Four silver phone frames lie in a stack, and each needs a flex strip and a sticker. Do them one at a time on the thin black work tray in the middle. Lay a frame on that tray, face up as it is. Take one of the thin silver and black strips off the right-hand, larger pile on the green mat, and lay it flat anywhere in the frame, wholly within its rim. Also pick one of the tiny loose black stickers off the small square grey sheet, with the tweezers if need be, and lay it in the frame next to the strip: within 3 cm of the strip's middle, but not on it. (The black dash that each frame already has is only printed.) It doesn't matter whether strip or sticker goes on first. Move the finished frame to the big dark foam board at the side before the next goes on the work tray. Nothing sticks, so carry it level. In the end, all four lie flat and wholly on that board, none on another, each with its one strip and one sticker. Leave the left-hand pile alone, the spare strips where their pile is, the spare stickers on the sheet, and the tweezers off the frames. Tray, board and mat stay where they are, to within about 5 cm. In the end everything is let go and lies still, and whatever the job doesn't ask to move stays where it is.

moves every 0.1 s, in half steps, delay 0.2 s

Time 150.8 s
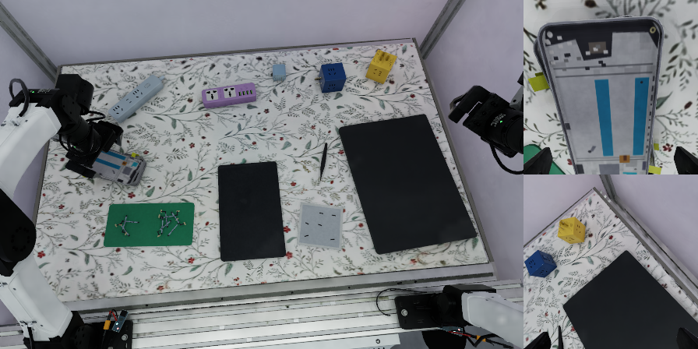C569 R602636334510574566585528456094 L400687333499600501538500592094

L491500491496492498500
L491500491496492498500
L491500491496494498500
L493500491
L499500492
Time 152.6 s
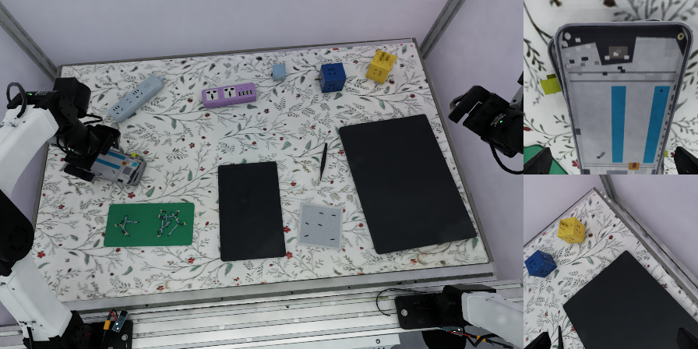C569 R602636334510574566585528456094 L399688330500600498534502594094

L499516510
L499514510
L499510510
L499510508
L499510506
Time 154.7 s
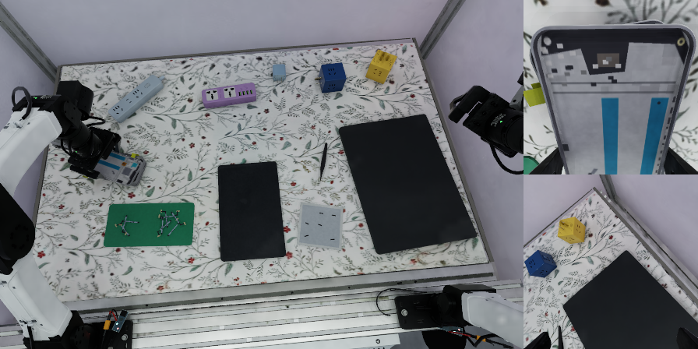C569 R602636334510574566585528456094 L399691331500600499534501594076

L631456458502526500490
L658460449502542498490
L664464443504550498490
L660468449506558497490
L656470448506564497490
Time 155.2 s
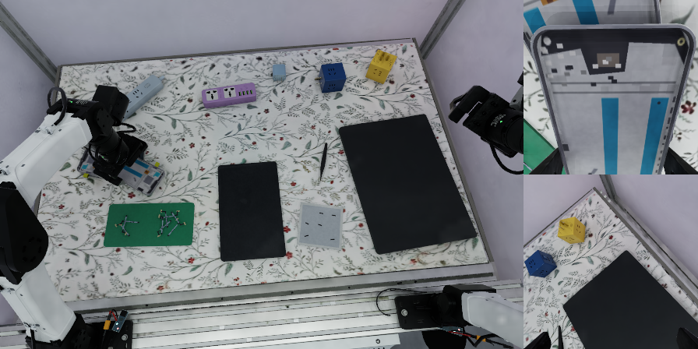C569 R602636334510574566585528456094 L422689324499600496552504585076

L655470450506570497490
L657470453507574495490
L659470455507574495490
L660472461505574494490
L659488459502570496490
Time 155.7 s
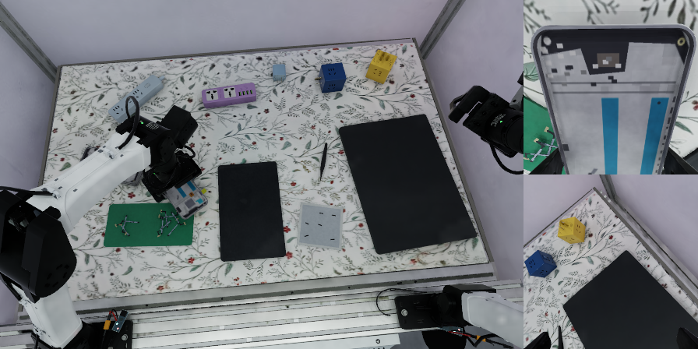C569 R602636334510574566585528456094 L453687312498600498584503555075

L655498454498568500490
L635502455498556500490
L618496461498546500490
L581492470500532500490
L556486479500522500490
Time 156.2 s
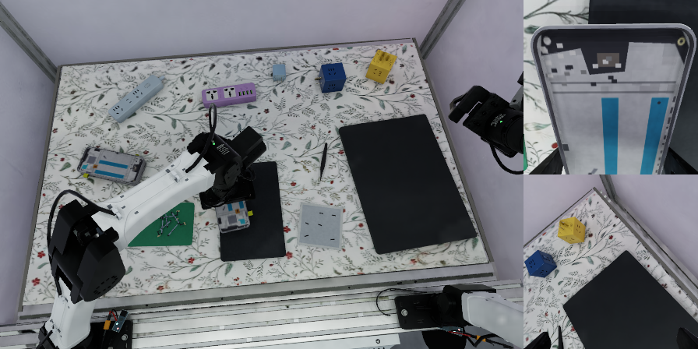C569 R602636334510574566585528456094 L483689304499600499599501517075

L527486489500512500490
L515484493500506500490
L508486497
L508484497
L510486499
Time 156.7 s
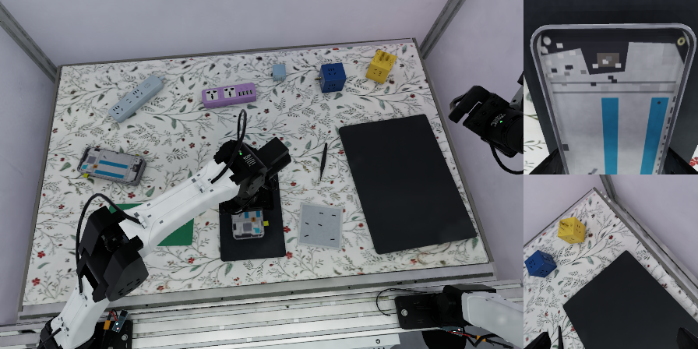C569 R602636334510574566585528456094 L488689301498600498600502509075

L510486499
L510488501
L506492501
L504496498
hold
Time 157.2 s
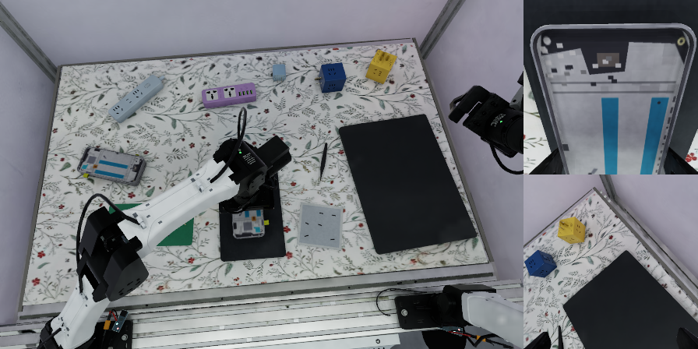C569 R602636334510574566585528456094 L489688302499600499600501509075

hold
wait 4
R490506495498494498500 L492506501
R481512490496490496500 L484512500
R456528476491474491500 L482528498
R433542462487458485500 L484538498
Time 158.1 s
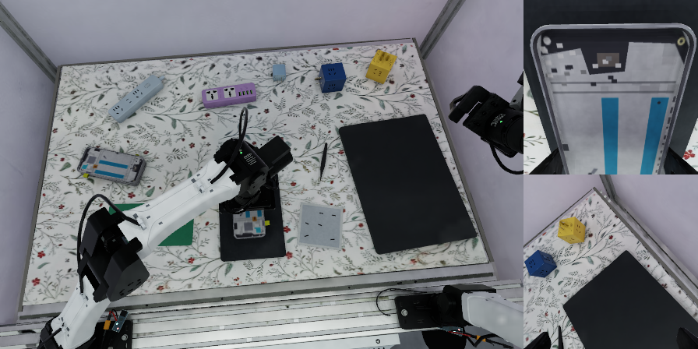C569 R602637334510575566586527456094 L489688301498600499600502508075

R415552448482436476500 L493526505505500494490
R405550439481422472500 L501512512507500491490
R406550437477414468460 L503504512507500491490
R408552437475408467460 L501508512505500492490
R414554438473406465460 L501508512505500492490
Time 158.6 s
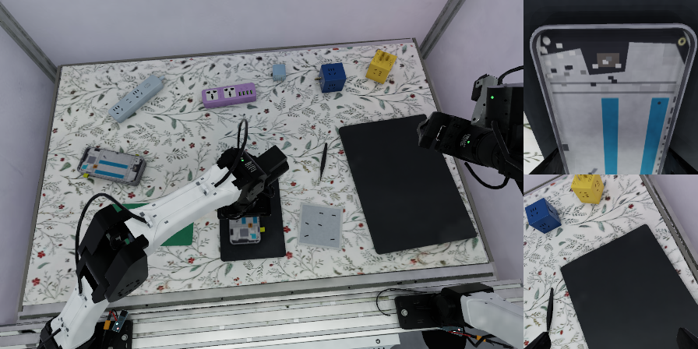C569 R586647327497582558598513487081 L487695299496600497600504507076

R417560438471406465464 L501506510505500494490
R417568438467406463470 L501506512505500494519
R419566438467404463487 L501504512505500494519
R419560438469404465500 L499502510503500494516
R421550440471404467500 L495500506
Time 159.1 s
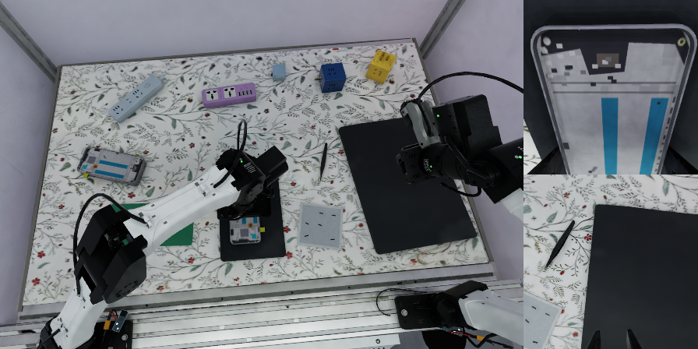C569 R569658317488592537591496541020 L488696300498600499600502507092

R417542442475406469500 L494484503
R413544442473406469500 L493472505
R412556437473406469500 L476452502
R412566437471408469500 L460434500
R437576448476426476500 L418432496
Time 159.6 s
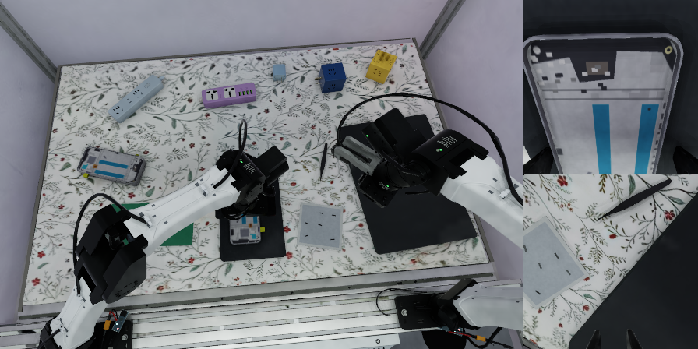C569 R552670306492599513552493585020 L488696300498600499600502506093

R457580462482442482500 L380436493502500496500
R484562480491466491500 L347450487502502496460
R495550491496482496500 L344462495507504493460
R501532494498490498500 L348476498507506493460
R503518494498494498500 L352484496507508493460
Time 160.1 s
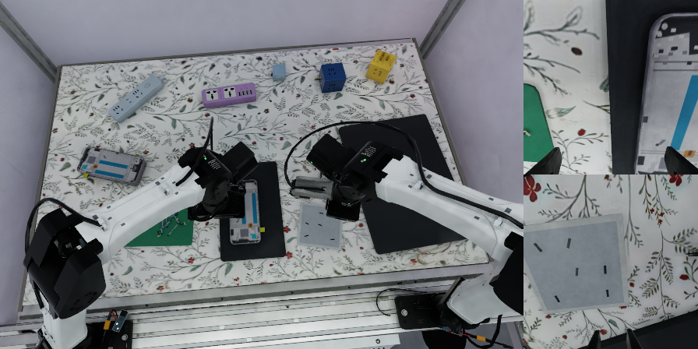C569 R542684300501600502521498598020 L465689297496600496600504507055

R505508494496494498500 L372488498509510493464
R507506493496496498500 L388488497509510493482
R507506491494496495500 L422488501509510493500
R507506489494496495500 L443490503507508495500
R507506489494496495500 L470494503504506496500
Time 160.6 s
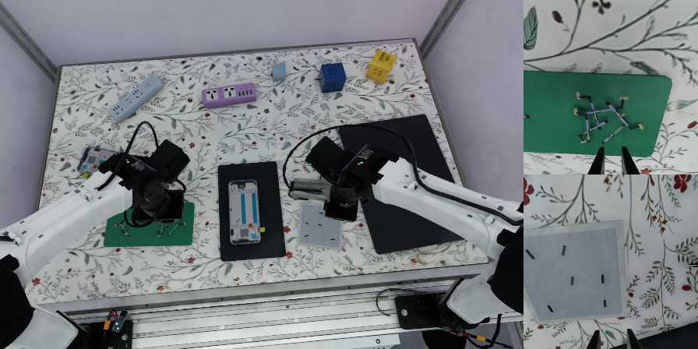C569 R541685301500600503520497598020 L439687294498600497600502505013

R509504491496498496500 L484496500504504498500
R507502491 L492496501
R507502493 L494494499
R505500494 L494494499
R502500496 L494494499
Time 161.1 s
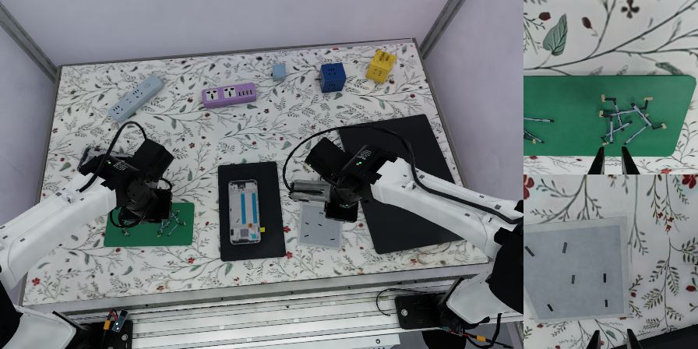C569 R542686300501600501519499598020 L436687295499600497600501501013

L494494499
L496494502
L496498502
hold
hold
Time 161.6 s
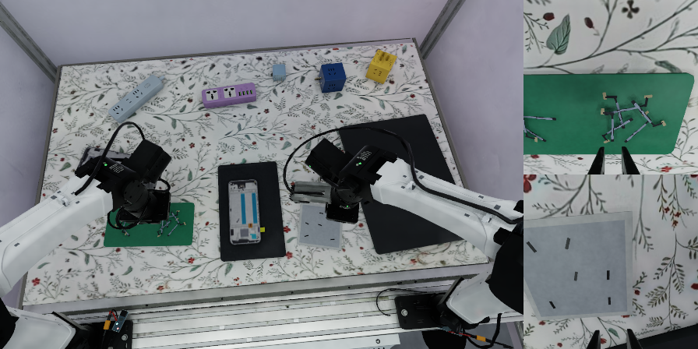C569 R542686299502600500518499598020 L436686295500600499600500502013

hold
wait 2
R500510500500498502500 L501510490
R500524498 L502520478500502500500
R500538498 L503534470
R494546501502496504500 L509542471500504498500
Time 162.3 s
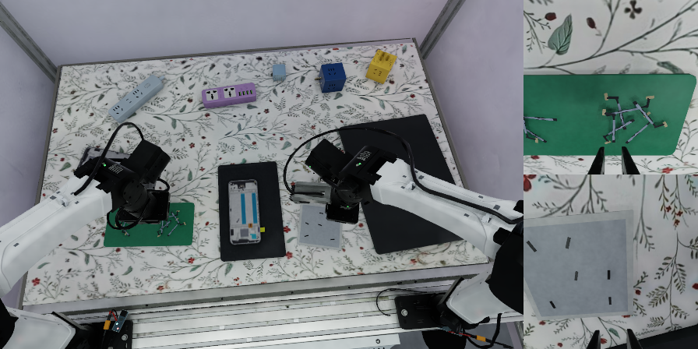C569 R543688299503600499518500598020 L435688293499600498600501502013

R489540507504496504500 L513534485
R487534509504496504500 L516528498
R485518511503498506500 L518514504504502496500
R487510511504498504500 L516508504
R489506509 L514506499
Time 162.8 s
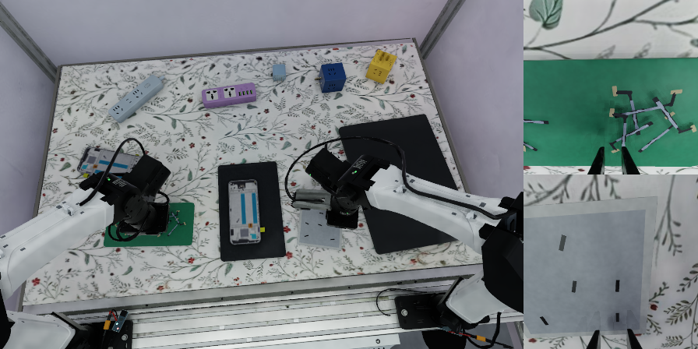C569 R544694298503600499517500599020 L434693290499600499600501501013

R491504507 L513506495
R493504507 L511506495
R493504505 L511506493
R493504505 L509506493
R495502506 L505506494
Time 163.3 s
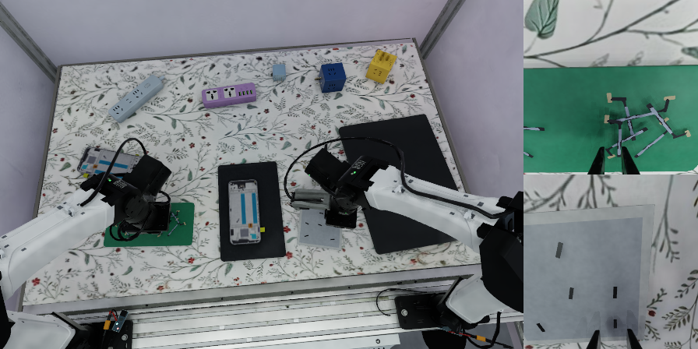C569 R543695298502600500517500599020 L435694290500600500600500500013

R496500504 L502506496
L500504498
L498504498
L498504498
hold
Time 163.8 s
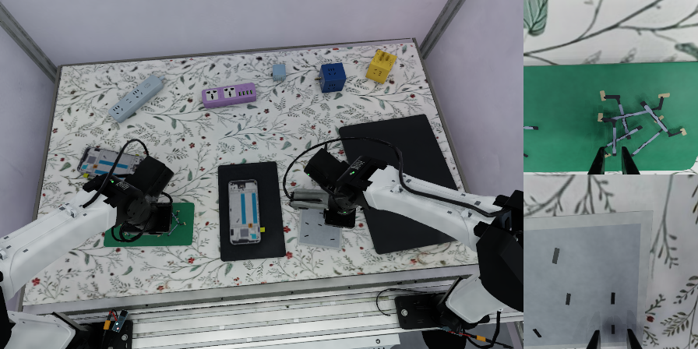C569 R543695299502600500516499599020 L435694290500600500600500500013

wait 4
R500504500 L500506498498500502500
R502510500498500498500 L503512494496500504500
R502516498496500498500 L501518494494500503500
R504520496494500495500 L501520494493500505500
R504520496494500495500 L499518494494500503500
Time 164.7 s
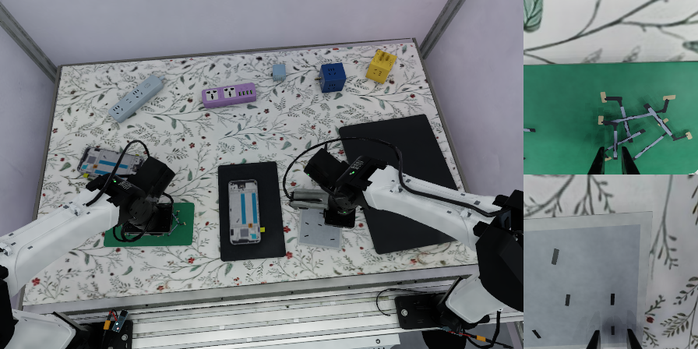C569 R543696298503600500516500599020 L435696289498600497600502500013

R504520496494500495500 L497524492491500505500
R509528493493500493500 L495528489489500507500
R511534491491500491500 L495532487487500507500
R511534489491500491500 L495532487489500507500
R513534489491500493500 L493532487489500507500
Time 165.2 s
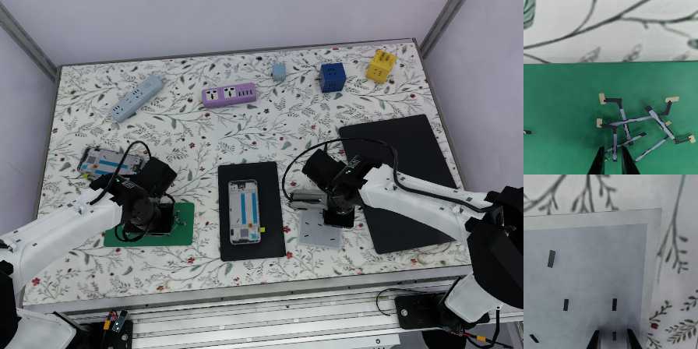C569 R543697298505600498516501599020 L435696289498600496600502500013

R513534489493500493480 L493532485489500507487
R513536487493500493480 L493534485489500507487
R509524487494500497491 L491524489493500505495
R507510489496500502500 L493514493498500504500
R507502489498500504505 L491506493496500504504
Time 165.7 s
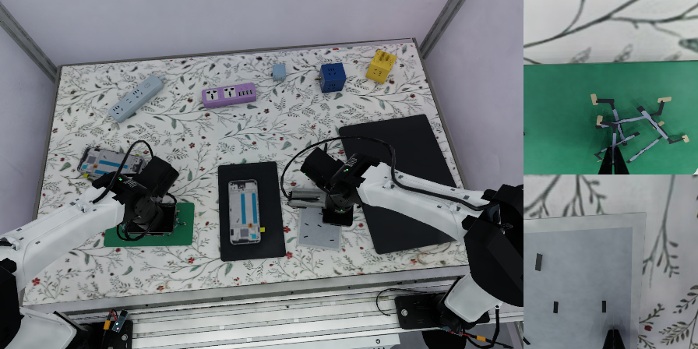C569 R543697300505600499516500599001 L436696289499600496600501500002

R507492489500500504505 L491498491
R505474490501500506505 L493484493
R501458492503500508505 L495468493
R505456492503530506505 L510448497498500504500
R509458489504558504500 L528430503
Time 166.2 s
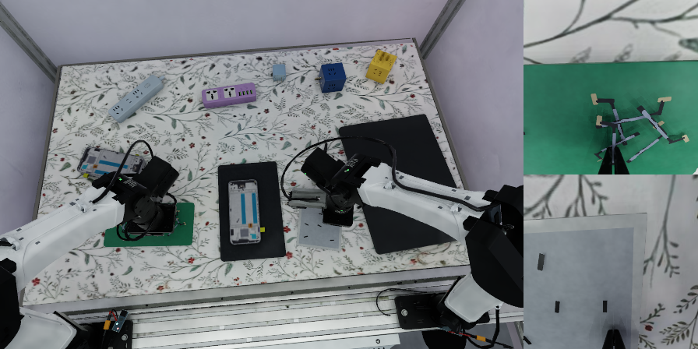C569 R542696299503600499516500599002 L436696289498600495600502500002

R511466489502588502500 L571434519504496500500
R513474487500606502500 L602450526506496499500
R513476487500616502500 L628474526504492500500
R513476487500622502500 L640490527502488500500
R515476487500624500500 L650490532504486500500
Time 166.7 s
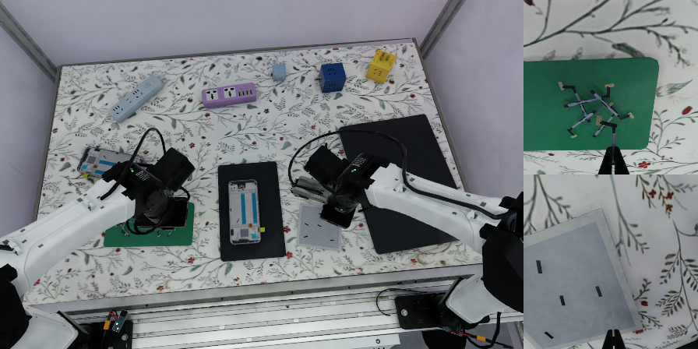C569 R542692299502600500554499584002 L450688292498600496600501499002

R517476486500626500500 L653486537504484498500
R517478486500624500500 L643484534504486498500
R519476486500620500500 L630484528504486498500
R517480486500590500500 L593498517502488502500
R517486488500560498500 L563508510500490502500
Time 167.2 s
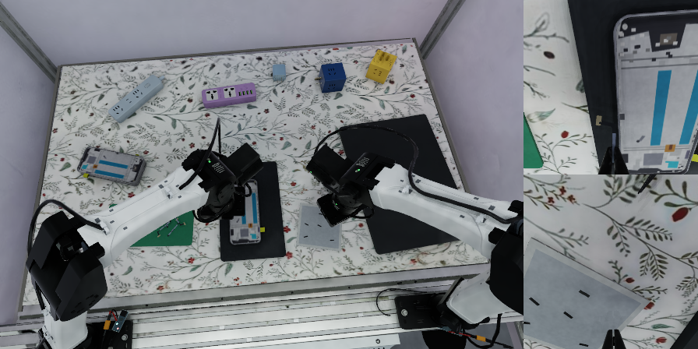C569 R543690298501600499595499533002 L482689299501600499600499503002

R517490488500534498500 L526516504498492504500
R517492490500520498500 L508516503500494504500
R517492490500514498500 L499502506
R517492490500510498500 L501492508
R515492491500506498500 L501490508
